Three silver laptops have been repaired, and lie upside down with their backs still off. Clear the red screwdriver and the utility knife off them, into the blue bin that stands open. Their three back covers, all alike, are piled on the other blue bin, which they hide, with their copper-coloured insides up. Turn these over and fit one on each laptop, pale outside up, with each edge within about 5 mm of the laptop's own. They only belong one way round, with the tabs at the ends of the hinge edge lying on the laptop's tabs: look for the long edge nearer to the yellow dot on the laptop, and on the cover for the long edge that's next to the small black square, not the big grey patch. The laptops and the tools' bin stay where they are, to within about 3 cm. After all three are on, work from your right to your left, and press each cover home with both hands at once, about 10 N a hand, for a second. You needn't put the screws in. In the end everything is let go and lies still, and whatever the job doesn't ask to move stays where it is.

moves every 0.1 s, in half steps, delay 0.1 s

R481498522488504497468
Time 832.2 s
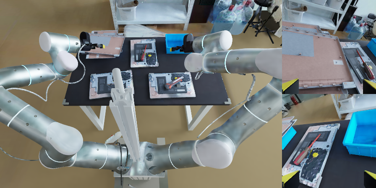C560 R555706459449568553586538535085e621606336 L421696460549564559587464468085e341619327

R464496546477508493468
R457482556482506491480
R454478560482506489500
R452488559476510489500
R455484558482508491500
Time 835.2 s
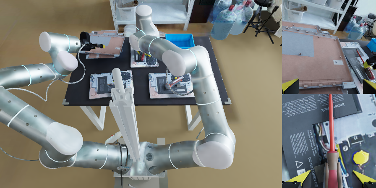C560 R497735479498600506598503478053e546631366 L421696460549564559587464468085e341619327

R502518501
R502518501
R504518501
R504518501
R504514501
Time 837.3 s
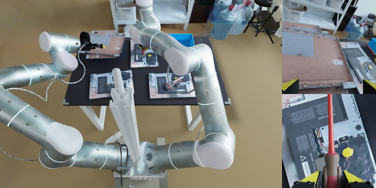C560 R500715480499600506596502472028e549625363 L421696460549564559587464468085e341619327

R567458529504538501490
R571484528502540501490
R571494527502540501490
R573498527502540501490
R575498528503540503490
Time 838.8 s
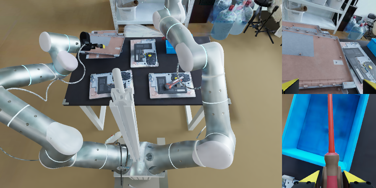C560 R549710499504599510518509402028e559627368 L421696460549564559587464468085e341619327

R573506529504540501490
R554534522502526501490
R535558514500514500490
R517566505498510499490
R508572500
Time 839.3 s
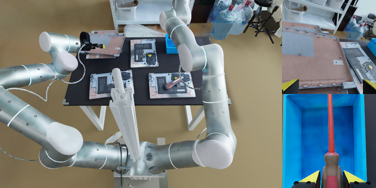C560 R560718504506599511496511401028e561633372 L421696460549564559587464468085e341619327

R504574501
R501570498
R501566496
R499562498
R499550498
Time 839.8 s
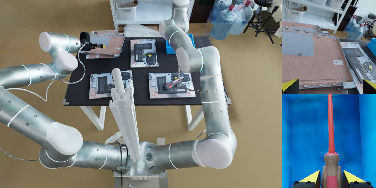C560 R561733505506599511496512401028e560639374 L421696460549564559587464468085e341619327

R499540496
R499532498
R496528499
R497518497
R497510497
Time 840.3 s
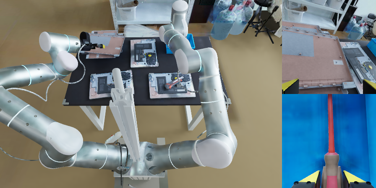C560 R562740504507599510496511401028e560642376 L421696460549564559587464468085e341619327

R496502499499500502514
R496500501499500502512
R498498501500500500509
hold
hold
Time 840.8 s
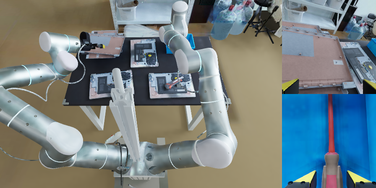C560 R561740504506599510496510401038e560642375 L421696460549564559587464468085e341619327

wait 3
R496458499
R496416499
R495384505
R495374509505500504500
R496380505
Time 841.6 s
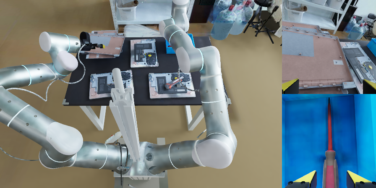C560 R561724503507599509496509400038e561637373 L421696460549564559587464468085e341619327

R497384503
R495424505
R494464507
R498496501
R501504498
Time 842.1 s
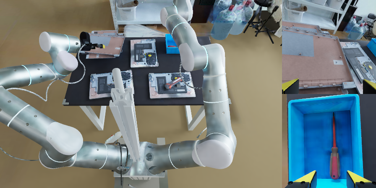C560 R561709503506599511496511401038e562631371 L421696460549564559587464468085e341619327

R500504500
R500504500
R500504500
R501504498
hold
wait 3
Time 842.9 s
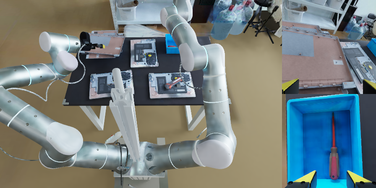C560 R561710503506599510496510401038e563630370 L421696460549564559587464468085e341619327

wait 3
R489492472500494508522
R478486444497488518522
R478480429496488522513
R478474429496488522500
R478480423494486521500
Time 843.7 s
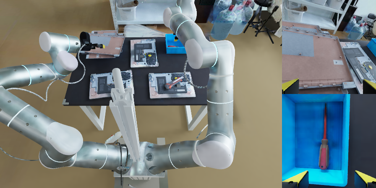C560 R557708492492599509503509400060e569619363 L421696460549564559587464468085e341619327

R476482423496486522500
R478484423496486520500
R479486419495486519500
R477486419496486520500
R487490451499492512500
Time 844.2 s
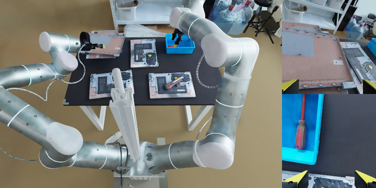C560 R552705475475597504514508401060e580606353 L421696460549564559587464468085e341619327

R489494449497492510500
R485496435497486510500
R483496420496484513500
R489494449497492510500
R493500450498492506500
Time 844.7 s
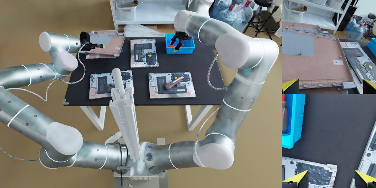C560 R549705461466594499523507403060e589600345 L421696460549564559587464468085e341619327

R493504438499488504500
R491508421498484506500
R496502449499490504500
R502508449498492499500
R505516439501488496500
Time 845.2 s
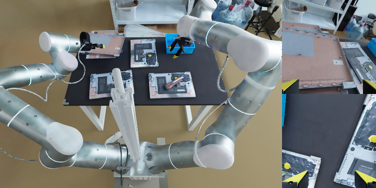C560 R549706448464593495531507405060e596596338 L421696460549564559587464468085e341619327

R501522421499486496500
R506528421500486492500
R511530424501486490500
R510534422499486487500
R506522450500492494500
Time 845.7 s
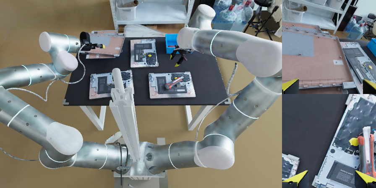C560 R551713432472596493542506410060e599592330 L421696460549564559587464468085e341619327

R506522450500492492500
R514528444503490488500
R512536427501486488500
R506524448498492493500
R503534459498494493500
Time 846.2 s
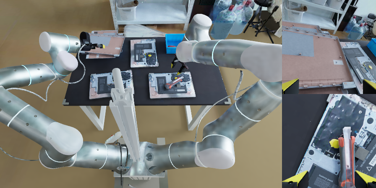C560 R553719419480598492550503413060e599590325 L421696460549564559587464468085e341619327

R502548463502494492500
R503562453500492492500
R505546462498494493500
R502538480
R498538493
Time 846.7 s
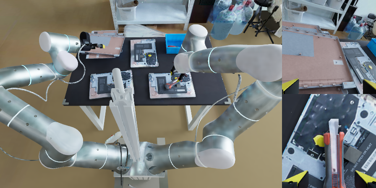C560 R553728413484599494553503415060e596589326 L421696460549564559587464468085e341619327

R498540491
R501536490
R500528494
R499524496
R499520496
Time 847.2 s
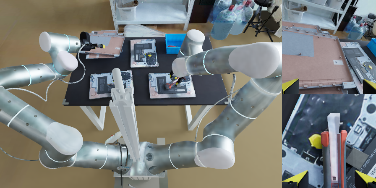C560 R552735412485599493553503415060e593591329 L421696460549564559587464468085e341619327

R499516496
R499516496
R499516498
R501516496
R501510496
